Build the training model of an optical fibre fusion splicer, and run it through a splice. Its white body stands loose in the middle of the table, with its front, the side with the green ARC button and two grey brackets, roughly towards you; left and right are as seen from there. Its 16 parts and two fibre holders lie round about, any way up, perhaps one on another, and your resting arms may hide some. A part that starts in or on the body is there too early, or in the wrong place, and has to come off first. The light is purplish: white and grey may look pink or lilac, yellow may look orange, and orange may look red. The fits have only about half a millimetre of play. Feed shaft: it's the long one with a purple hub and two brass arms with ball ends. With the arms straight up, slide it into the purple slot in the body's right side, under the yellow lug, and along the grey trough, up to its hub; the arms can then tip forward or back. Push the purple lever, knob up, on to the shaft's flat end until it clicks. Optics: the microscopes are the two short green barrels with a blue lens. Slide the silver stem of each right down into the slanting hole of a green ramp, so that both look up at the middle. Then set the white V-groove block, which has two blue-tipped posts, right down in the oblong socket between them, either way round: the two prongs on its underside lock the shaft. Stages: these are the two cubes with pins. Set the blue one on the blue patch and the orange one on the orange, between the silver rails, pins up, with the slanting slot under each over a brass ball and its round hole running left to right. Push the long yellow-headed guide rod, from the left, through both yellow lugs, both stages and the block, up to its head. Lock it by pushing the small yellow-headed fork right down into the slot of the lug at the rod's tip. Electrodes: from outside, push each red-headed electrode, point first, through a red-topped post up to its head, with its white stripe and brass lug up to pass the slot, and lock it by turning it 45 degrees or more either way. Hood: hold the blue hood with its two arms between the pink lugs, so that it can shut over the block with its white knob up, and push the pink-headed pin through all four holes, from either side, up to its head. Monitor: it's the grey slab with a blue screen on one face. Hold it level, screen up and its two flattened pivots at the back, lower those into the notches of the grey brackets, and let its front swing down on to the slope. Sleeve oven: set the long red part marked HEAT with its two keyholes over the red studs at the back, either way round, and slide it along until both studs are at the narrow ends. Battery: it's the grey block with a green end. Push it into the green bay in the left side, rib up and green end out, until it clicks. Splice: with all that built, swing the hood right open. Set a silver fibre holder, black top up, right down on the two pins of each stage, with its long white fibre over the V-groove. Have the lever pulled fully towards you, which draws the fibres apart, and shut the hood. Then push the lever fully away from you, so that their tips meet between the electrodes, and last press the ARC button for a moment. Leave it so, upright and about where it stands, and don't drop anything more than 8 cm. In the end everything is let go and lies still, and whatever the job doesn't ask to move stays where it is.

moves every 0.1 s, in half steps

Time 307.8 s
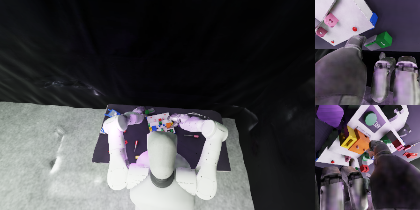C559 R537807389475597493522499402048e587700328 L479813420527596510465500594049e441711341

L500506513
L497506514
L497506514499500502500
L500506513
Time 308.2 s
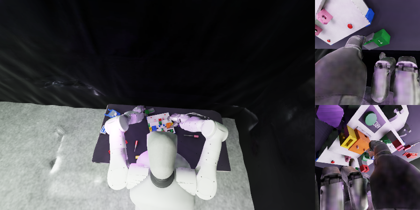C559 R537807389475597493522499402048e587700328 L479814423526596510465499594049e443713341

L501506511
L499504510
L499504510
L499504508499498502500
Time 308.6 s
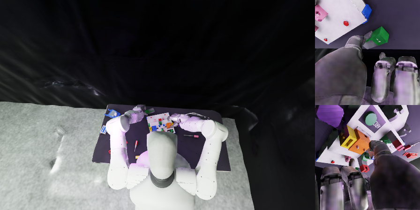C559 R537807389475597493522499402048e587700328 L478814425525596510465499594049e444715342

L500504506
L500504506
L500504506
L500502506
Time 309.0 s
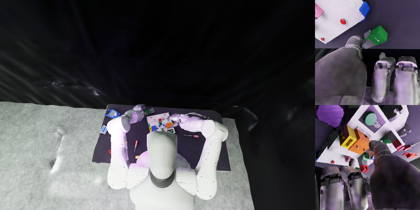C559 R537807389475597493522499402048e587700328 L478815427525596510464499593049e445717342

L500502506
L500504506
L500504506
L500504506
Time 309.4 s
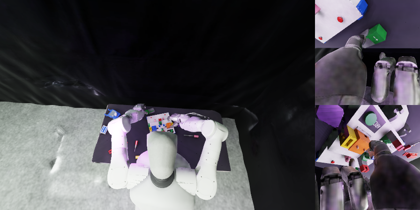C559 R537807389475597493522499402048e587700328 L478815428525596510464499593049e445718342

L500504506
L500504506
L500502506
hold
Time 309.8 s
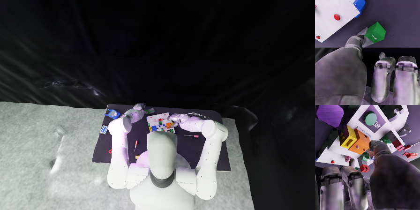C559 R537807389475597493522499402048e587700328 L478816430525596510464499593049e446720342

hold
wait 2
L503512499
L506524500
L508528501
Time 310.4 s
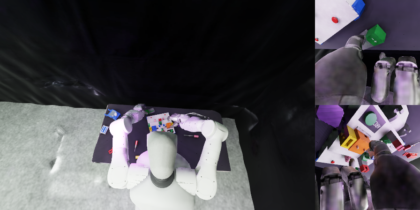C559 R537807389475597493522499402048e587700328 L479819430525596510464499593049e447723342

L508526501
L504516499
L504516501
L505520504
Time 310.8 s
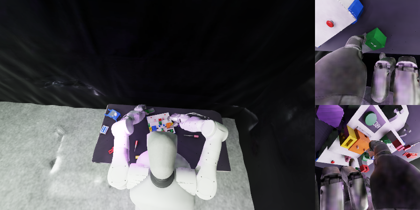C559 R537807389475597493522499402048e587700328 L479822430525596510464499593049e449727342

L506524500
L506518500
L504516499
L502508501499500502473
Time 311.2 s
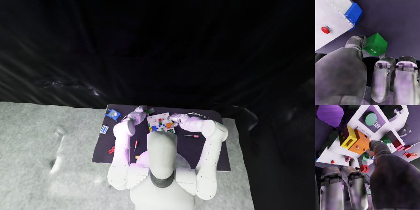C559 R537807389475597493522499402048e587700328 L481827431525596510464499593042e451731342

L500502500499500502473
L500500500500500500493
hold
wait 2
L499488502500500500506
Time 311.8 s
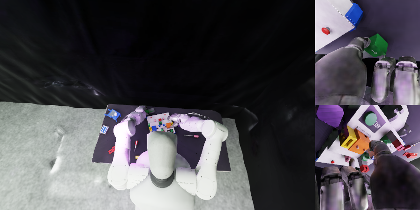C559 R537807389475597493522499402048e587700328 L481827430524597509465500594032e451731342

L500476500
L497472501
L497472503
L497470503
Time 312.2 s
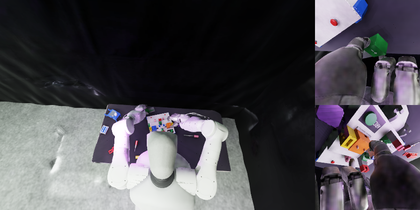C559 R537807389475597493522499402048e587700328 L481822430525596509465500594032e450726342

L497472501
L497484501
L499494502
L499500502
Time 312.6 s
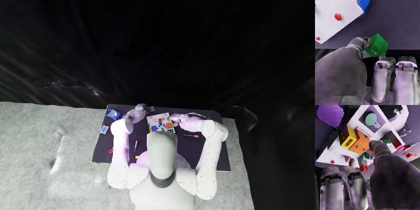C559 R537807389475597493522499402048e587700328 L481818430525596509465500594031e449723342

hold
hold
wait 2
R489494501497498501500 L490494492499500502500
R480490502 L482490485499500504500
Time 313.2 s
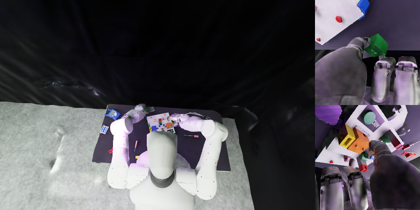C559 R536806389475596492522498403048e587699328 L480818429524597509465500594031e448721342

R478488501499496502500 L477488486
R480486502499496502500 L479488487501502504500
R480486504499496502500 L477486488
R478486503497496501500 L479486487501500503500
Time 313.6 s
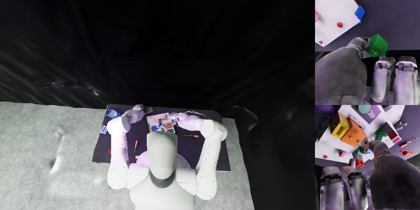C559 R531803390474596490525497403048e585698328 L476815426521597509466499594031e444716342

R478488501497496501500 L477488486501500504500
R480488502 L479488487
R478488501499496502500 L482490485499502502500
R476490502499496504500 L481494483
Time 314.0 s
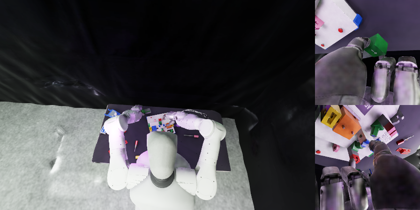C559 R527801390473595489528497404048e584698328 L471813422519598508467499594031e441711341

R476490502497496503500 L481494481499502502500
R478490501 L481494481
R478490501499496502500 L483494482501502503500
R476490502499494502500 L482496479
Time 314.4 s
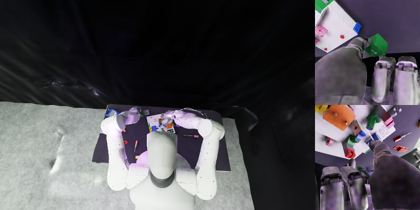C559 R522798391471595487531496405048e582698329 L468813418517598507469498595031e438708340

R476492502 L481494481499500502500
R478492501497496501500 L482494483499500504500
R478492501 L486496480
R477494500497496503500 L489500477500502500500
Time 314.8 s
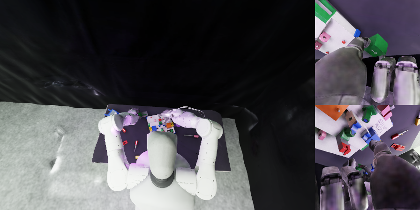C559 R517796391471594484534495406048e579698330 L464812413516599506469499595031e436704338

R476494502 L489502475
R476494502497496501500 L489500475500502500500
R476494502499496502500 L489500475500504500500
R475494500499496502500e501514504 L489500475
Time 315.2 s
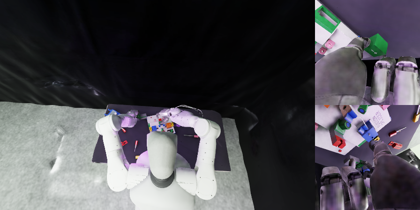C559 R513795391470594482536494407048e577699330 L463812408516599506471499596031e433702337

R475494500497496503500e501516504 L489500475
R480496502497496503500 L491500478500502500500
R477496500 L495502477
R476496502499496502500 L498504476501502498500e480500491
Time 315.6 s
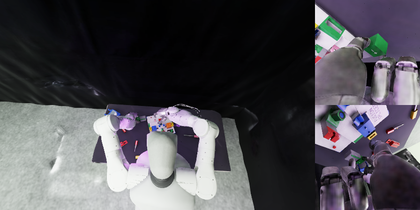C559 R507794392469593480539493408048e576702331 L461813402516599505473499596031e431700336

R476498502497494501500 L498506474501502496500e477502492
R475498500 L498506474
R473498499497496501500e499520504 L498506474499502497500
R474498502499496504500e501524504 L498504474499504497500
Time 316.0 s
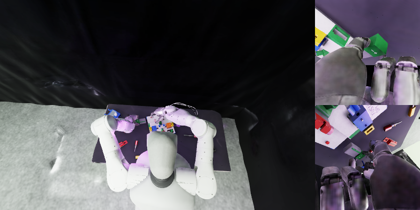C559 R501793392468592477543492410048e574704332 L461814396518598505475500597031e428700334

R478498503499496504500 L500504475
R476496502 L500506477501502496500
R477500500497496501500 L501508477
R475502500497496501500 L505510479501502496500
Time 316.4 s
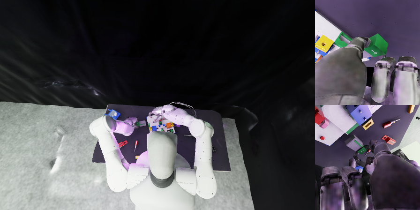C559 R497793393467591475545492411048e571707333 L461816391521598505476500597031e426700333

R475504500497496501500e492526504 L506512481
R477502500497496503500e497528503 L505512480499502497500
R482502502 L506510483
R483502501499496502500 L505508485501500496500
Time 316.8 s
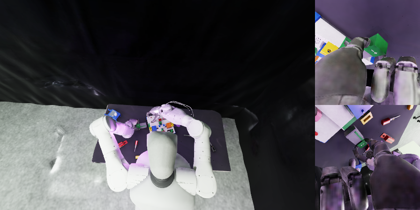C559 R492793393466590473547491412048e569711334 L463818387523597505478500597031e426702334

R483502501 L505508487
R485502499498496499500 L502508488501502498500
R487502500e499522502 L502506488
R487502500499498502500e504524501 L503504491
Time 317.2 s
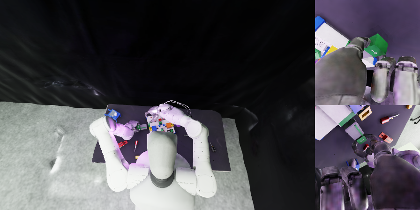C559 R489793393467590471550491414048e567714334 L463820384524597505479500598031e425703334

R491502501 L503504492499500497500
R491502501 L503504492
R494502500 L502504494
L503504499
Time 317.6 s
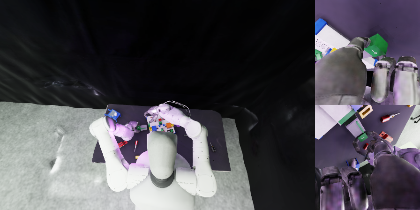C559 R488793393466590471550491414048e567716334 L464820383525597504479501598031e425703334

Re508514501 L504504499
Re511516499 L504504499
L504506501
L506506502
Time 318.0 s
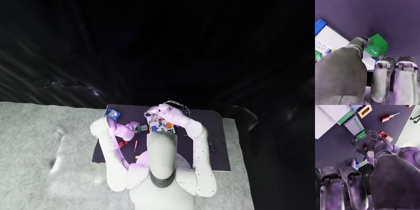C559 R487793393466590471550491414048e568718334 L465822383525597504479501598031e426704334

L506504500
L504504499e494508500
L504506501e492510499
L504506501
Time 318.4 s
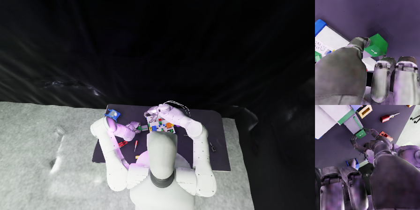C559 R487793393466590471550491414048e568718334 L466823383525597504479501598031e425706335

Re509514499 L504504499501502498500
Re509516499 L504506499
L502504501
hold
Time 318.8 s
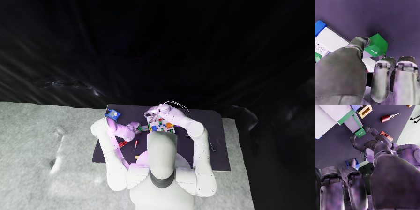C559 R487793393466590471550491414048e569720334 L466824383526597504480501598031e426707335

hold
hold
L500500500501496503500
L500500500501492503500
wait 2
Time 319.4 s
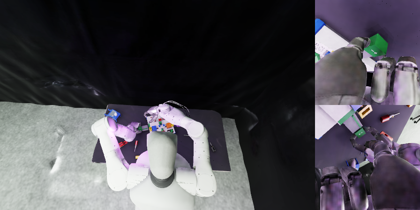C559 R487793393466590471550491414049e569720334 L467824383525597506476500597031e426707335

hold
hold
L504500501
L508500503
L508500503
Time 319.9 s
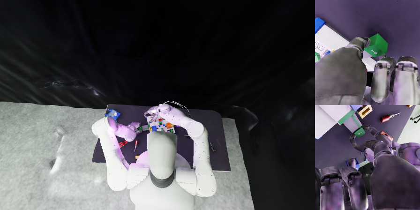C559 R487793393466590471550491414049e569720334 L467824383525597506476500597031e427707335

L504502499
L504502499
L506500502
L508500503
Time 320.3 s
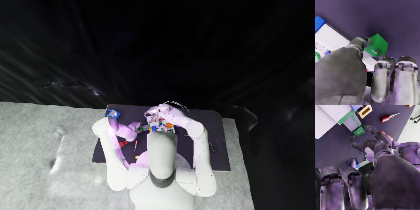C559 R487793393466590471550491414049e569720334 L469824384525597506476500597031e428707336

L504500501
L504500501
L506500500
L508500501e515496505
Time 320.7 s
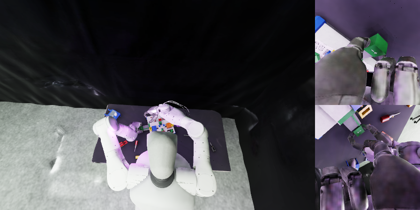C559 R487793393466590471550491414049e569720334 L469824384524597506475500597031e428707336

L508500503e515496505
L506498502
hold
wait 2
L512498502
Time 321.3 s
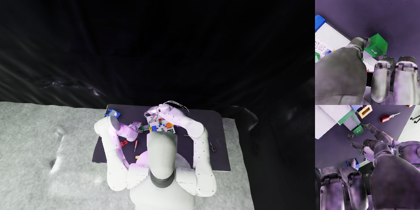C559 R487793393466590471550491414049e569720334 L471824384524597506476500597031e430707337

L521500505
L516500503
L512500502
L516502503
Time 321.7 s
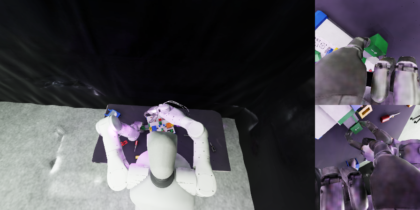C559 R487793393466590471550491414049e569720334 L474824385525597506476500597031e432707338

L518500504
L514500503
L514500503
L516500503e523498506
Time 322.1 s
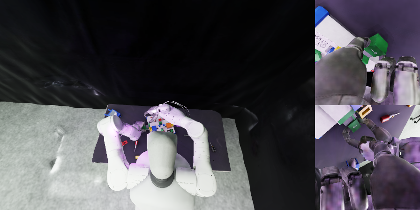C559 R487793393466590471550491414049e569720334 L477824385525597506476500597031e434708338

L512500502e523496506
L512500502
L512500502
L510500501
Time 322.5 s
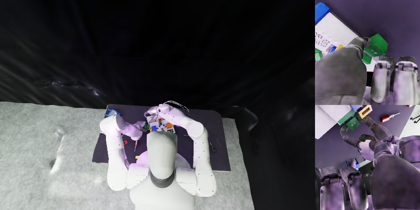C559 R487793393466590471550491414049e569720334 L479824386524597506476500597031e437707339

L510500501
L510500501
L508500501
L508500501
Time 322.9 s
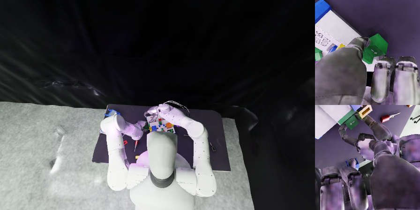C559 R487793393466590471550491414049e569720334 L481824386524597506476500597031e438707340

L510500501e518496504
L510500501e520496505
L510500501
L508500503
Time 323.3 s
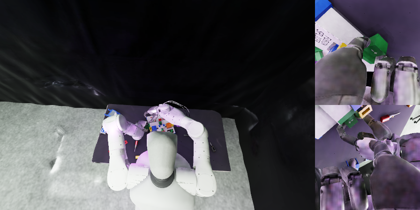C559 R487793393466590471550491414049e569720334 L482824387524597506476500597031e441707340

L508500503
L508500501
L508500501
L506500500
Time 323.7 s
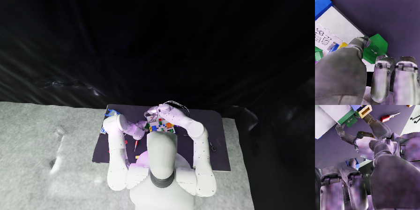C559 R487793393466590471550491414049e569720334 L483824387524597506476500597031e442707340

L504498499
L504498499
L504500501
L504500501
L504498499
L504498499
L504500499
L504500499
L504498501
L504498501
L504500499
L504500499
L504498499502502501516
L504498499502502501516
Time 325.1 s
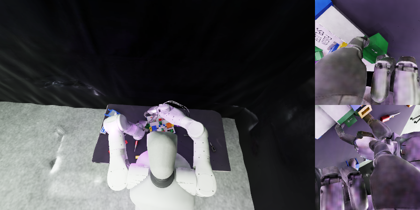C559 R487793393466590471550491414049e569720334 L484824387524597507476499597037e442707340

L504500499500502500507
hold
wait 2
L496490499
L492478497
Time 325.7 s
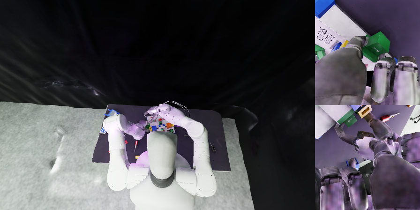C559 R487793393466590471550491414049e569720334 L484822387524597506477500597040e442706340

L494484500
L496484501
L492476497
L492474499
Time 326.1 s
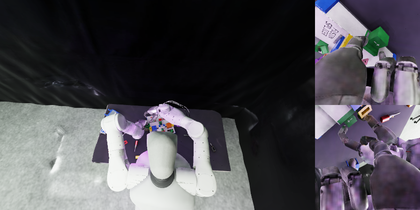C559 R487793393466590471550491414049e569720334 L483818387524597506477500597040e440702339

L492476499
L496488501
Le508494501
Le510496501
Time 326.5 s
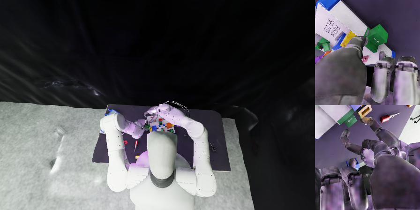C559 R487793393466590471550491414049e569720334 L482815386524597506477500597040e440699338

hold
hold
hold
L496496488501500498492
L493494477501502496492
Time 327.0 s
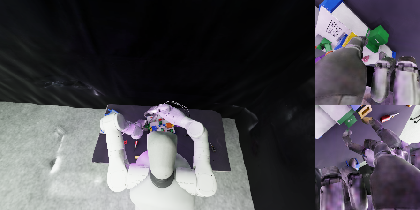C559 R487793393466590471550491414049e569720334 L482815385525597506477500597037e440698338

L492494474
L491494476
L491494476501502498500
L489496475
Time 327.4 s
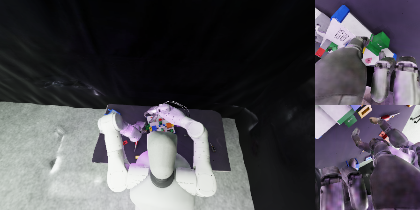C559 R487793393466590471550491414049e569720334 L480814379527596506479499598035e438696336

L491496476499502496500
L493494477
L491496476
L490498473501502498500
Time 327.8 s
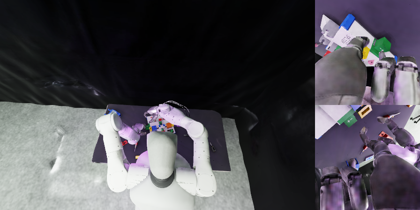C559 R487793393466590471550491414049e569720334 L478813374529596506480500598035e435695335

L490498473
L491496476501502496500e475502492
L491496476e472504490
L489498475501500498500
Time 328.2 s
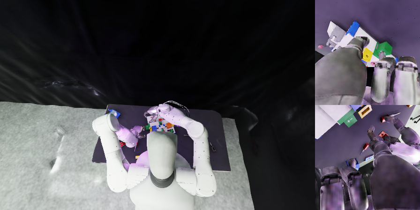C559 R487793393466590471550491414049e569720334 L477812369531595506481500598035e432695334

L492498474501502498500
L492498474499502496500
L491500476e475506492
L491500476
